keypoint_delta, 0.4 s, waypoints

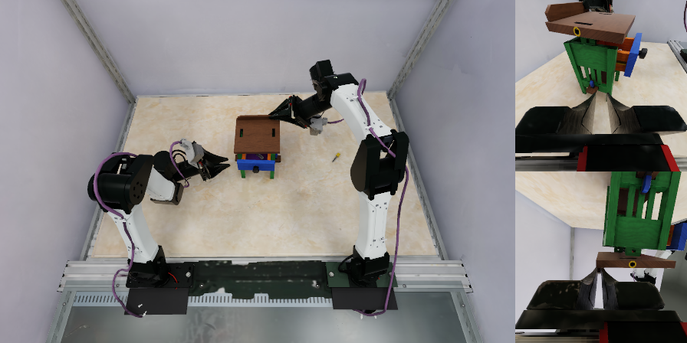R 34 644 555, -75 66 7, -3 7 -100, 6. L -132 759 459, 94 -4 35, 35 2 -94, 22. Camera 862, -2 88 48, 100 3 0

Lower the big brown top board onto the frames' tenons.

R500498497496498484496494496 L500502499502500498498500506
